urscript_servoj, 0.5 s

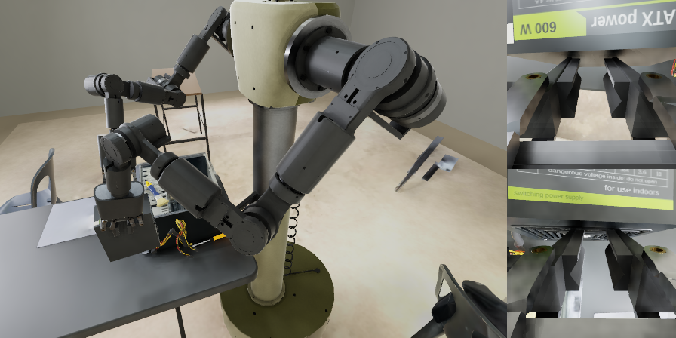R joints -48 93 61 -76 29 95 -57, 551 -49 342, 18 33 -92, 98 0 19, 19. L joints -123 -96 139 -89 -27 89 36, 553 72 336, 18 -39 -90, -98 0 -20, 20. Torso joints 370. Base. Camera 436 673 876, -34 -75 -56, -91 41 0
servoj([-0.8312, 1.6256, 1.0684, -1.3273, 0.5114, 1.6505, -0.9979]) # right
rq_move(193) # right
servoj([-2.1473, -1.6740, 2.4313, -1.5544, -0.4675, 1.5518, 0.6218]) # left
rq_move(188) # left
set_torso([0.370])
set_base([0.000, 0.000, 0.0000])

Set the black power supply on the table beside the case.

servoj([-0.7842, 1.6380, 1.0981, -1.1866, 0.5110, 1.5834, -1.0684]) # right
rq_move(191) # right
servoj([-2.2166, -1.6782, 2.4359, -1.4033, -0.5218, 1.4567, 0.6648]) # left
set_base([0.000, 0.000, -0.0002])
